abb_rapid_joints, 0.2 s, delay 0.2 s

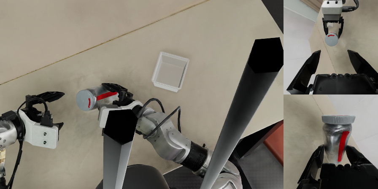R joints -24 -21 29 -21 -24 36 25, 351 -22 84, 79 50 -37, 60 -48 64, 53. L joints -50 52 -17 13 -4 -27 -76, 328 83 157, 24 -77 -59, -61 35 -71, 72. Camera -20 19 1078, 32 -12 -94, -36 -93 0
T_ROB_R: MoveAbsJ [-24.2,-21.3,28.8,-20.8,-24.5,36.3,24.7], vmax, fine, tool0;
T_ROB_R: g_MoveTo 52.7;
T_ROB_L: MoveAbsJ [-49.8,51.7,-17.3,12.6,-4.3,-27.5,-75.8], vmax, fine, tool0;
T_ROB_L: g_MoveTo 72.3;

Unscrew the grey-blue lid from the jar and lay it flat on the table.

T_ROB_R: MoveAbsJ [-28.4,-18.4,35.9,-19.2,-32.9,43.1,21.5], vmax, fine, tool0;
T_ROB_R: g_MoveTo 12.1;
T_ROB_L: MoveAbsJ [-55.3,51.8,-22.9,16.5,-0.9,-34.7,-73.0], vmax, fine, tool0;
T_ROB_L: g_MoveTo 71.9;
